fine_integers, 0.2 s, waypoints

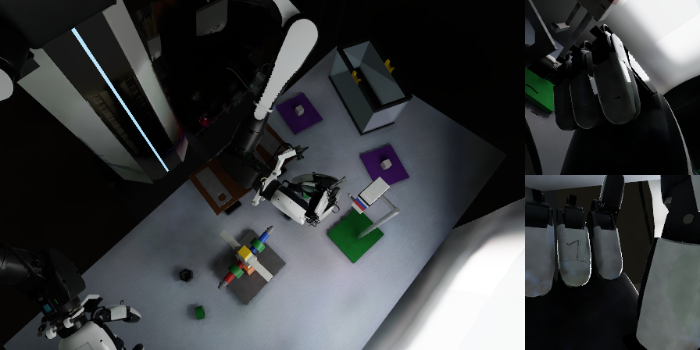R 411 -292 74, 35 69 -63, -89 45 0, 42, tips 39 101 69, 40 35 75, 23 74 8, 39 72 -5, 53 72 -17. L 464 239 138, 34 80 -49, 94 -33 11, 1, tips 32 -87 67, 31 -58 69, 19 -74 9, 32 -73 -5, 47 -73 -20. Camera 541 -50 857, -27 23 -93, 65 76 0
41051,-29173,7403,-12209,19783,5783,4181,3899,10117,6860,3982,3491,7450,2340,7380,824,3864,7181,-490,5280,7242,-1674,46351,23894,13794,-18733,-14163,-11909,149,3181,-8672,6701,3054,-5817,6879,1944,-7380,881,3203,-7283,-476,4733,-7271,-1992

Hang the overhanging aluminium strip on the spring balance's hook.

41057,-29155,7403,-12278,19776,5819,4777,3912,9946,6831,3982,3497,7449,2339,7380,824,3864,7181,-490,5280,7242,-1674,47349,23827,13994,-18804,-14145,-11866,0,3179,-8732,6723,3060,-5759,6907,1943,-7380,880,3205,-7283,-474,4733,-7271,-1992
